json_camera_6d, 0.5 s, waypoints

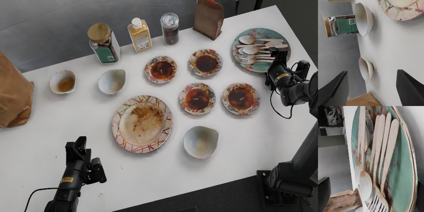R 425 -171 894, 3 -63 78, 11 77 62, 94. L -233 125 738, 2 -61 79, 8 79 61, 50. Camera 838, -12 -42 -90
{"right": {"position": [0.425, -0.171, 0.894], "rotation": [0.993, -0.069, -0.093, 0.112, 0.773, 0.625], "gripper": 0.094}, "left": {"position": [-0.233, 0.125, 0.738], "rotation": [0.997, -0.054, -0.061, 0.079, 0.789, 0.610], "gripper": 0.050}}

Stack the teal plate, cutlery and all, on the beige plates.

{"right": {"position": [0.424, -0.178, 0.893], "rotation": [0.992, -0.075, -0.099, 0.121, 0.769, 0.627], "gripper": 0.094}, "left": {"position": [-0.233, 0.125, 0.738], "rotation": [0.997, -0.054, -0.061, 0.079, 0.789, 0.610], "gripper": 0.050}}
